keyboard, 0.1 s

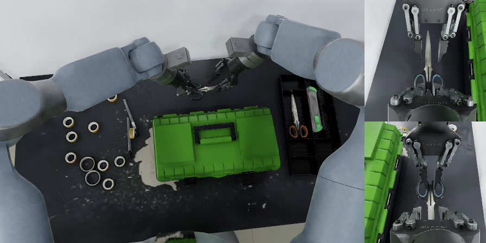R 97 932 414, -46 88 -9, -19 0 98, 35. L 42 943 406, 46 88 9, 19 0 -98, 17. Camera 1014, 0 95 30, 100 0 0

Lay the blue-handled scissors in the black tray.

R> a2 f3 w1 x1 L> x17
